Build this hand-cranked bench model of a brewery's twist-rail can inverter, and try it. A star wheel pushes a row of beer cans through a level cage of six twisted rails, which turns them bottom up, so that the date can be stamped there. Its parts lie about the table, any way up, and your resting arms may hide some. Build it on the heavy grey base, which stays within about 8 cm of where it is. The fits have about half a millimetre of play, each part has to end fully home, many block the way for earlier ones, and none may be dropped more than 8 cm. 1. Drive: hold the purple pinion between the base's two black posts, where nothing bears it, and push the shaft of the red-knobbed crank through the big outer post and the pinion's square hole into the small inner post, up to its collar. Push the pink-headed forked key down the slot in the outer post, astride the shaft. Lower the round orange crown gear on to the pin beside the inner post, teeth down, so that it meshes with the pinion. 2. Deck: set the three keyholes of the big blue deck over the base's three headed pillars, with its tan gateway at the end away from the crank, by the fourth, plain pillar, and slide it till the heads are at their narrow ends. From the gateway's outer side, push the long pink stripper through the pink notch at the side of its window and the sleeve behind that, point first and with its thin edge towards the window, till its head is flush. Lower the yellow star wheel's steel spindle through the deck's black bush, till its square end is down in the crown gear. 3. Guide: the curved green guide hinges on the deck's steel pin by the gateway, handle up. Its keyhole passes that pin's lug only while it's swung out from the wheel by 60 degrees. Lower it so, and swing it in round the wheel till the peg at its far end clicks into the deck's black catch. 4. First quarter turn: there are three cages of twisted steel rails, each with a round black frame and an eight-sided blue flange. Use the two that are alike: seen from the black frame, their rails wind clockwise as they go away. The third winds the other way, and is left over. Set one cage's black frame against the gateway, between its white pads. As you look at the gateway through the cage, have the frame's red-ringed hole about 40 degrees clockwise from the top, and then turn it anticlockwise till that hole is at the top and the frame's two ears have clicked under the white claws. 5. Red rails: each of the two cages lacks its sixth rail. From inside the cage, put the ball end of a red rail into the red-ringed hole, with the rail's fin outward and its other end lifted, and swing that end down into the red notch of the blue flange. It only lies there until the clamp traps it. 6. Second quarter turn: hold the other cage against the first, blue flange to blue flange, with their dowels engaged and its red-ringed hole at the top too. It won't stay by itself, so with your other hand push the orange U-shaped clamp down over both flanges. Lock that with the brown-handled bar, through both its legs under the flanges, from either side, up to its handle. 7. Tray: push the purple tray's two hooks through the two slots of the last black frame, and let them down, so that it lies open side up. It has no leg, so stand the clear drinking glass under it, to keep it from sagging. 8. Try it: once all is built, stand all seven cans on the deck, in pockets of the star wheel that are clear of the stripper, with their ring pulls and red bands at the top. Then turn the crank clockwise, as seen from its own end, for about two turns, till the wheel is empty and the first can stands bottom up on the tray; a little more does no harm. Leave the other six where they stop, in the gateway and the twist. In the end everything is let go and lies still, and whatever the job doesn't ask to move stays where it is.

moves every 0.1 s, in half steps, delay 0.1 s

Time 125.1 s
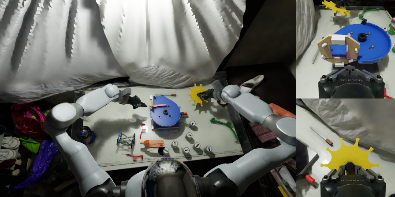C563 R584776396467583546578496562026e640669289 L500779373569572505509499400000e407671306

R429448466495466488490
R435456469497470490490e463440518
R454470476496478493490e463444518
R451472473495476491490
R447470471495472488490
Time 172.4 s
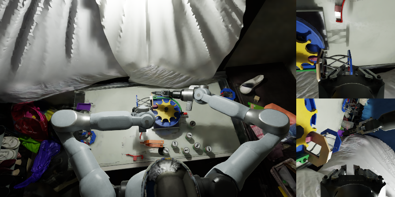C563 R505745376406529520466411468018e633680303 L485763362487581557401489493018e407685309

L502542465477494501500
L505548469476494499500
L507562468472496500500e522494513
L506558474476496499500e523482512
L501556486479494500500
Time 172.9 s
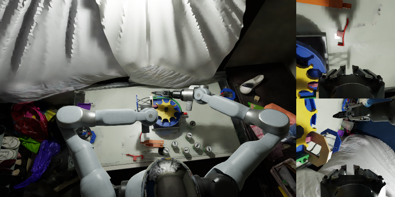C563 R505745376406529520466411468018e633680303 L487777351486592535401488492018e413682312

L504564486475496498500
L507566486475496498500
L502542493486496499500e523480512
L503534495489496499500e525468511
L499530498489498499500
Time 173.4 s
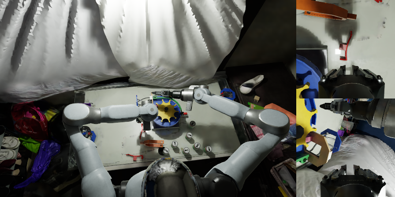C563 R505745376406529520466411468018e633680303 L489790347487598518401488492018e417683315

L500534497487498498500
L502530496489498499500e521492509
L503524497492498499500e523482509
L498514501496498501500
L497514500496498501500
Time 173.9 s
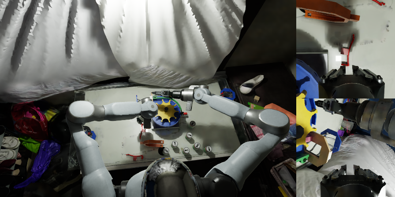C563 R505745376406529520466411468018e633680303 L490797346488599509401489492018e422681317

L502514496494500500500
L502516496494498500500e515490506
L503516497494498500500e518488506
L500510500
L498506501
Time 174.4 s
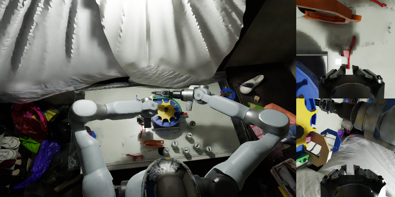C563 R505745376406529520466411468018e633680303 L490800345488599505401488492018e424680317

hold
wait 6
L497518497501500492500
L495530497501500486500
L488530492501500489500
L496522495500502494500
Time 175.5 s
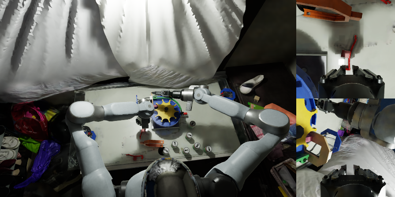C563 R505745376406529520466411468018e633680303 L489804345494600505401495491018e421682316

L497520497
L498518501
L498516504
L498514504
L497512503
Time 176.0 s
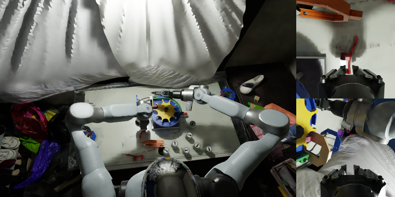C563 R505745376406529520466411468018e633680303 L489809344496600505400497492018e419685316

L498512501e493514498
L500512503e493516498
L500506503
L500498506
L500496506502498499482
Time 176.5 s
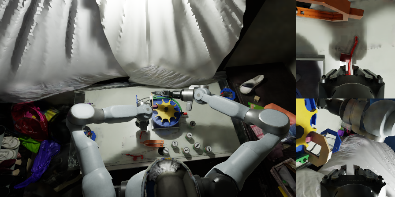C563 R505745376406529520466411468018e633680303 L489812344496600505400496493018e419688316

L498498504502498499482
L498500501502500499489
L501500502500500500495
L501500502500500500495
L500500500500500500495
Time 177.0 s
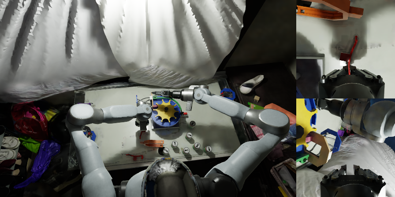C563 R505745376406529520466411468018e633680303 L489811345496600505400497492006e418687315

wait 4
L500470500
L498442501502498499495
L492434512502484493495
L485444513501470489495
L477452517501464489495
